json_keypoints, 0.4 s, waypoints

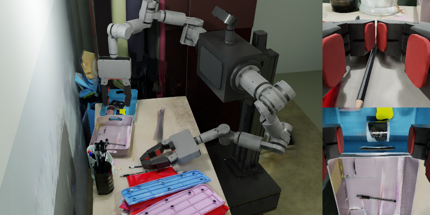R 524 -284 126, 0 0 -100, -92 38 0, 106. L 511 149 26, 96 -8 -28, -10 -99 -5, 14. Camera 874 1408 1261, -29 -77 -56, -94 35 0
{"right": {"points": [523.3, -283.5, 246.2, 581.9, -307.9, 126.5, 465.6, -259.5, 125.9]}, "left": {"points": [396.1, 159.6, 59.6, 509.0, 132.5, 24.8, 512.5, 166.3, 26.5]}}

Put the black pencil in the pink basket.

{"right": {"points": [523.4, -283.6, 246.2, 581.8, -308.0, 126.5, 466.0, -259.6, 125.9]}, "left": {"points": [395.1, 159.0, 52.8, 508.7, 139.1, 17.9, 510.7, 159.0, 19.1]}}
